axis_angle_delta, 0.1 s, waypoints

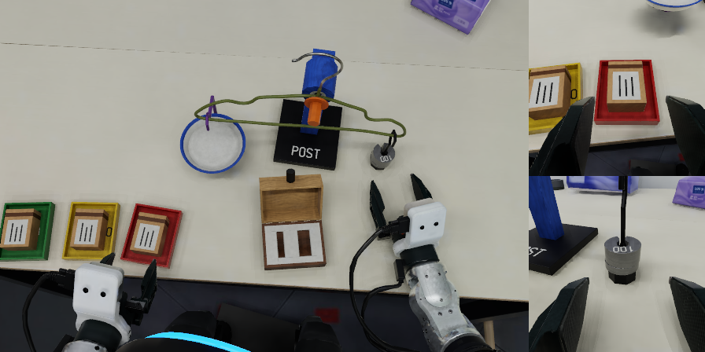R 370 -133 29, 89 43 -13, 44 -90 -1, 59. L 143 194 77, 86 10 -49, 11 -99 0, 53. Camera 82 -9 712, 34 10 -94, 27 -96 0

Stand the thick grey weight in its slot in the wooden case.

right position: 0.0 0.6 0.2; rotation: 0.18 -0.45 0.87 1.0; gripper: 5.9
left position: -0.1 0.0 0.0; rotation: 0.89 0.06 0.45 0.3; gripper: 5.3
